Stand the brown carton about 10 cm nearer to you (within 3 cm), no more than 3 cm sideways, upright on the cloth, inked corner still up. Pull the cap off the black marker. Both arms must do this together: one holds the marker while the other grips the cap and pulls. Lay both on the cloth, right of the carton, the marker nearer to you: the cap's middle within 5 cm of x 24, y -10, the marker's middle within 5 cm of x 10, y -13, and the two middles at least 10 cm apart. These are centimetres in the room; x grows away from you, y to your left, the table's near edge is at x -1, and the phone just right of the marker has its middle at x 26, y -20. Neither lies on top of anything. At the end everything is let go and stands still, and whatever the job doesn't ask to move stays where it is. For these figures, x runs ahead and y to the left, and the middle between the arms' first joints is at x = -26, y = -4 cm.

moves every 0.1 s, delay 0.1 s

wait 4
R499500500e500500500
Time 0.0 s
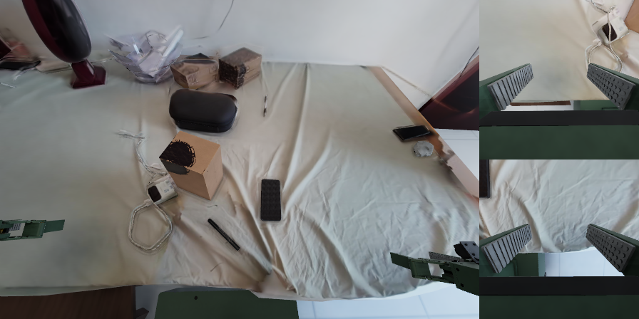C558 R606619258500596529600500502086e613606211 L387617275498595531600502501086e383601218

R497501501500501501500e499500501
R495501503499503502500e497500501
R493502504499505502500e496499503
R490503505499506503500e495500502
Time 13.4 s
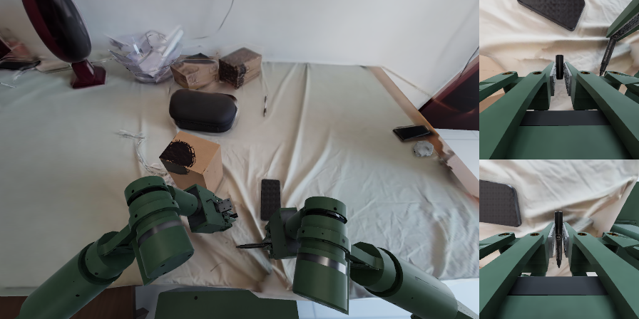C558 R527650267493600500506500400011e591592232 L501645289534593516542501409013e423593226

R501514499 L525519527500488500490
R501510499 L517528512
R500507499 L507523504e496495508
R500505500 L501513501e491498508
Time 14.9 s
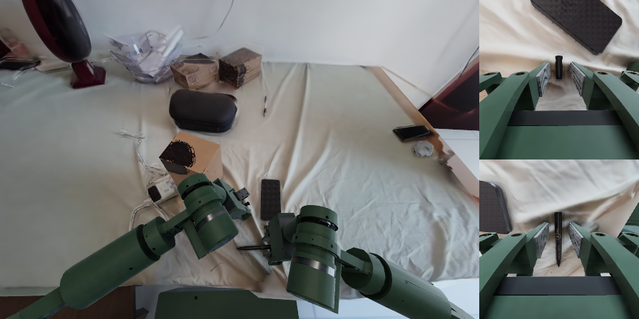C558 R527655267494600499505500400034e592593230 L510654299531593521554500416036e428586231

R496471505 L476461484503507499500
R494468508 L465463476506514499500
R490470516503502503500 L454475474507516500505
R486473522505505506500 L448485474507516500505
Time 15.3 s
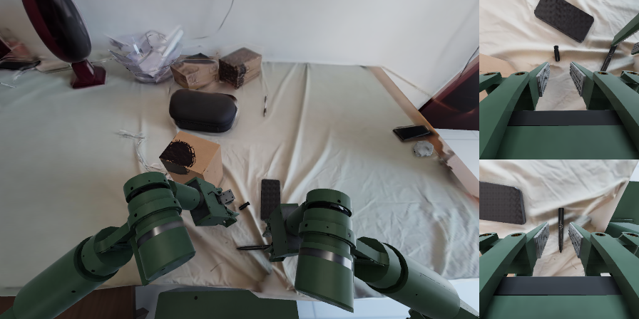C558 R525643270493600500504501400034e589589234 L498638291535591521542505409036e417592229

R484480526505507506505 L443489488507516500509
R482486529506507506505 L440490501507516499507
R481490530506507507508 L440491514507516499510
R481492530506507507506 L442492522507516500508
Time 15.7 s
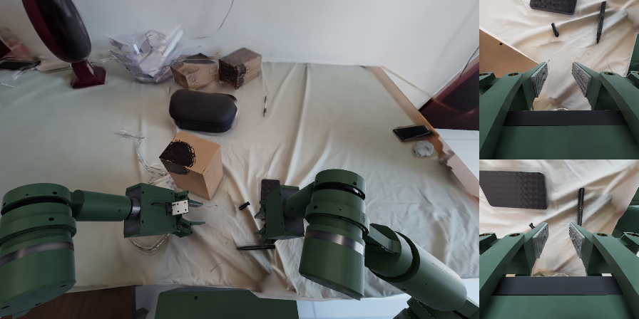C558 R518635281484598510494509401037e587586237 L474633287541589521517515403044e394598226

R481492530506507507508 L443491527507515500510
R481492530505507507506 L443492529507515500507
R481492530505507506508 L446492533507515500500
R481491530506507506506 L448492536506515500500
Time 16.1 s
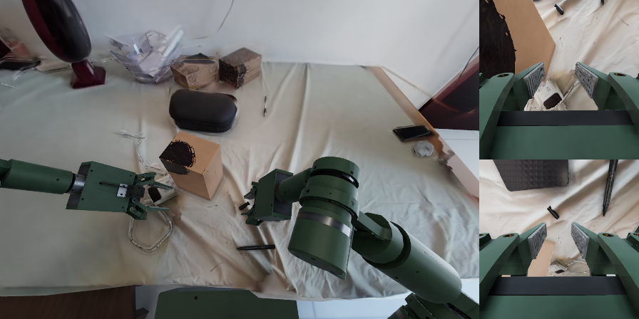C558 R509632294475595520482516403043e585584238 L450630298546586520493526404053e375592229

R481491530506507507508 L463492546506516500500
R481492531506507507506 L478492556507516500500
R484493527505506505507e488499497 L500494558506512499500
R486494523504505505505e487500497 L518496557504509499500
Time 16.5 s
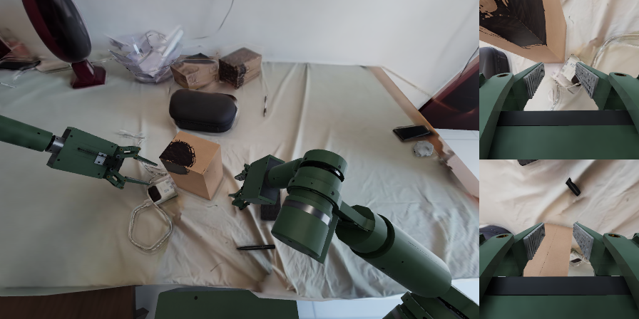C558 R501628308468589532470522407049e582583239 L437628319551585516470535411054e370578238

R487496518503504504505 L521496544502505500500
R491497514503503503500 L519495532
R495498507 L510498516
L503498504
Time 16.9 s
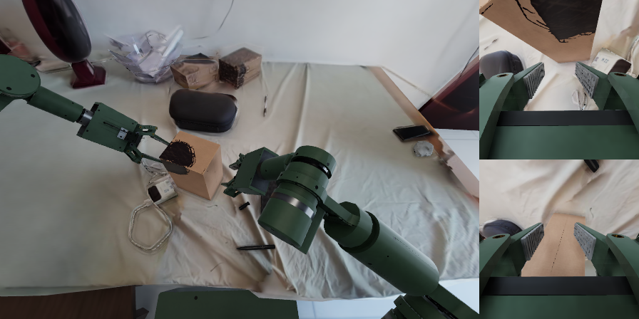C558 R496626315465586537464524410052e579583238 L443627336552584515465537414054e382564250

hold
hold
hold
R488500504 L512500494
R477500507 L524500487
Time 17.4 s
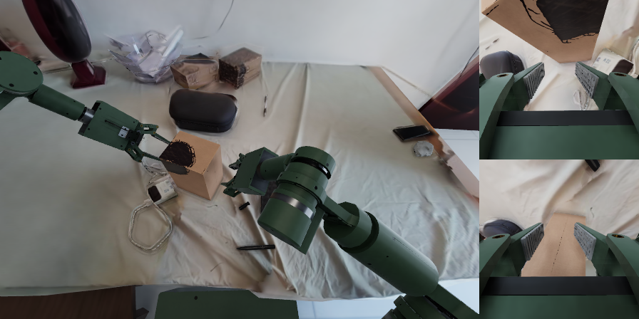C558 R495626315465586538464525410052e578582238 L445626336552584515465538414054e383563250

R480499506 L520501489
R488499505 L512501493
R494499502 L506500497
hold
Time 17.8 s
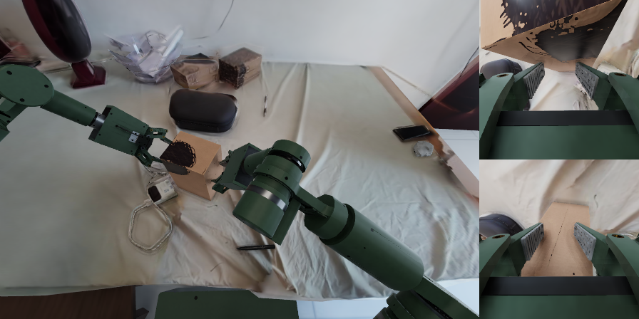C558 R488626317465586538463524410052e573578239 L452627332552584515465538414054e384567249

hold
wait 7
R500500501 L503500498
L504500498
R499500500 L502500499
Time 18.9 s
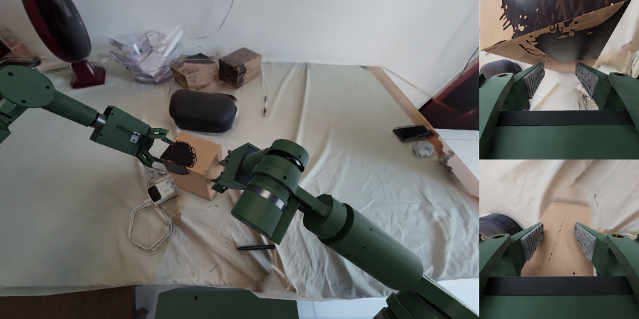C558 R488626317465586538463524410052e572578239 L453627332552584516465538414054e385568249

hold
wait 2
R499494500 L501494499
R499488500 L501488499
R499477500 L501478500
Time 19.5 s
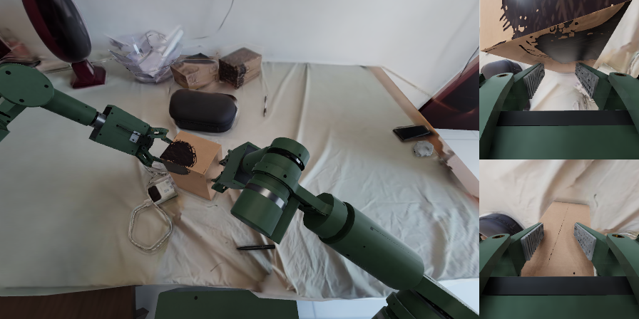C558 R488625317465586537464525410052e572577240 L453625332552584516465537414054e385567249

R499469501 L501470500
R499480501 L501481500
R499494501 L501495500
R499500500
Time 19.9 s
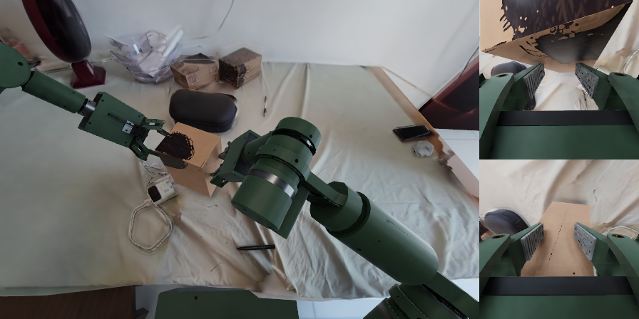C558 R488617318465586538464525410052e571573242 L453617332552584516465537414054e384564250

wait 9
R499499491 L502500491
R500499482 L502500482
R500500474 L502501473
R500500468 L502500467
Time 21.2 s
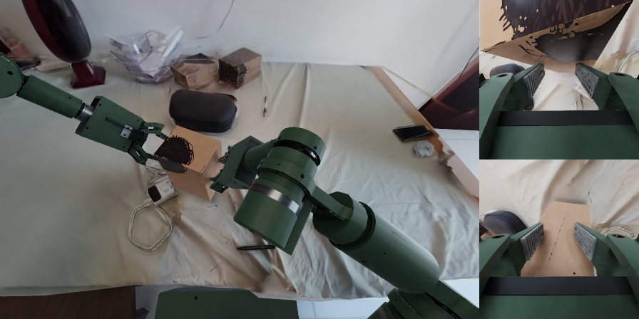C558 R488616312465586538463525410052e572576240 L453616327552584516465538414054e382568248

R500500464 L502501463
R500501461 L503502461
R499510468 L502511468
R499520476 L502520476
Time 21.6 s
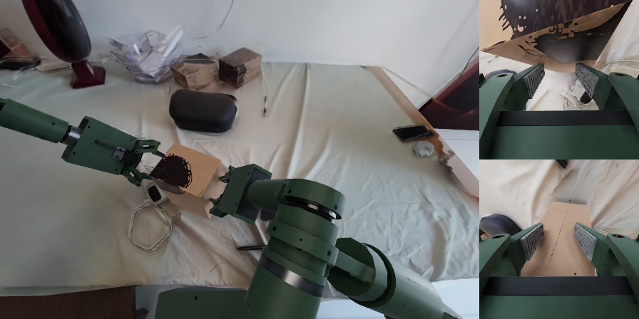C558 R489617297466586538463525410052e574584235 L454617311552584516465538414054e377578241

R500521487 L502521487
R499517496 L501518496
R499512499 L501513499
R499508500 L501508499
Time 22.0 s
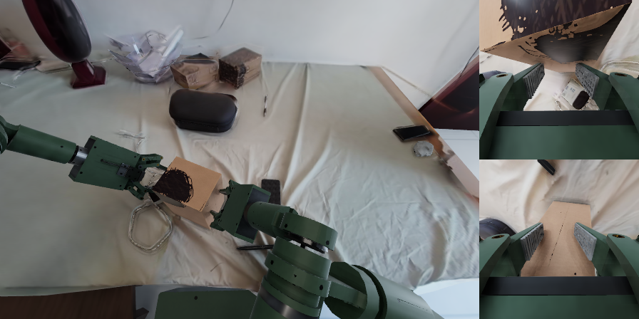C558 R489625293465586538463525410053e576589230 L454625307552584516465538414054e375584236

R499504500 L501504499
hold
hold
hold
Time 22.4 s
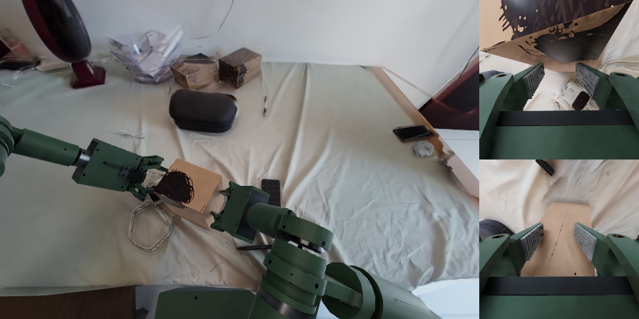C558 R489627293465586538463525410053e577590229 L454627307552584516465538414054e375585235

R505500497 L494499502
R512499494 L488499504
R521495493 L479495507
R527491493 L473490509
R528481495 L471480506
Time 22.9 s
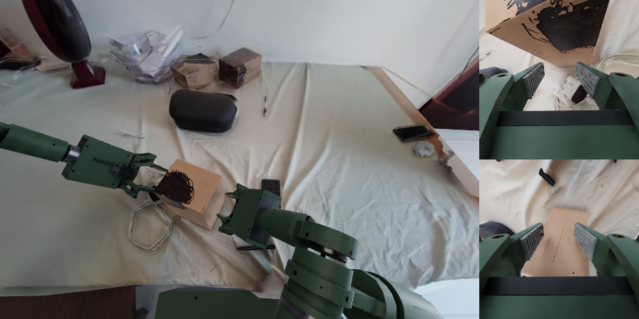C558 R496625290465586538464525410053e580592229 L448625309552584515465537414054e372583236

R528473498 L471472503
R523474500 L476474502
R519477501 L481477502
R510487501 L490487501
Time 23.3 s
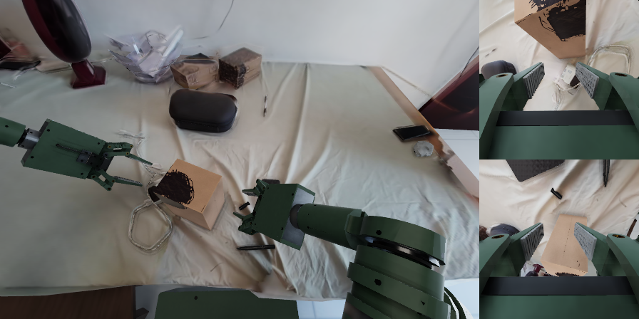C558 R507615289465586537464524410053e585592231 L437615310552584515465537414054e366578237

R502497501 L498497501
hold
hold
hold
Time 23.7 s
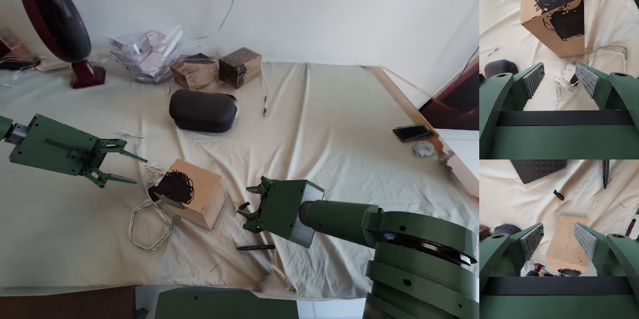C558 R508612290465586538463524410053e585591232 L435613310552584515465537414054e365576237

hold
hold
hold
hold
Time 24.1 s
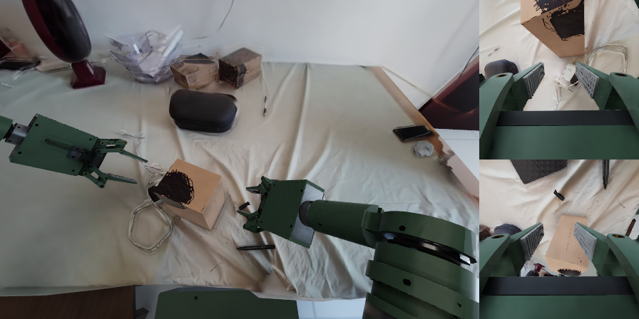C558 R508613290465586538464525410053e585591232 L435613310552584515465538414054e365576237

hold
hold
hold
hold
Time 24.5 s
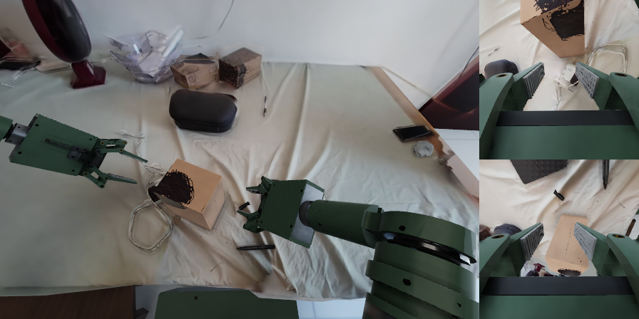C558 R508613290465586538464525410053e585591232 L435613310552584515465538414054e365576237

hold
hold
hold
hold
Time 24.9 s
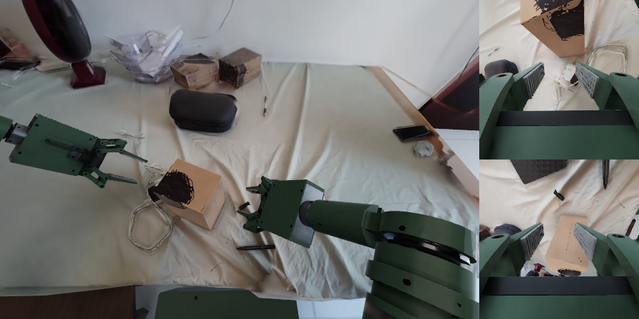C558 R508613290465586538464525410053e585591232 L435613310552584515465538414054e365576237

done
